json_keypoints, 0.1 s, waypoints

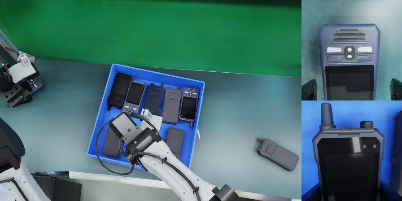R 254 0 45, 20 -4 -98, -16 -99 1, 54. L 420 416 30, 12 -17 -98, -75 -66 2, 79. Camera 99 -20 949, 32 2 -95, 5 -100 0
{"right": {"points": [229.5, 4.8, 162.0, 259.5, 36.9, 44.4, 247.6, -36.4, 44.7]}, "left": {"points": [406.1, 436.9, 147.9, 382.8, 383.8, 31.6, 457.7, 449.1, 29.3]}}

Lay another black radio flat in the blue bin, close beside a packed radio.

{"right": {"points": [224.3, -15.4, 152.0, 252.1, 7.1, 33.9, 242.0, -49.7, 34.8]}, "left": {"points": [407.0, 434.7, 144.2, 385.3, 381.4, 27.5, 460.8, 447.3, 26.5]}}
